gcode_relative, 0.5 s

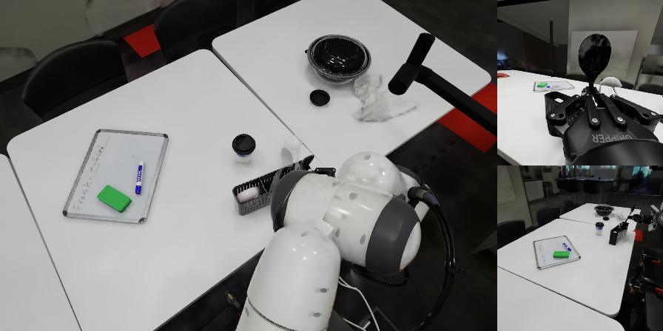R 325 -470 182, 96 27 10, 26 -96 9, 12. Camera 74 -67 998, 39 -32 -86, -64 -77 0

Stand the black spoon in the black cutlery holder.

G91 G1 X1.5 Y-1.9 Z-8.3 A-0.1 B-0.1 C0.1 S0.0
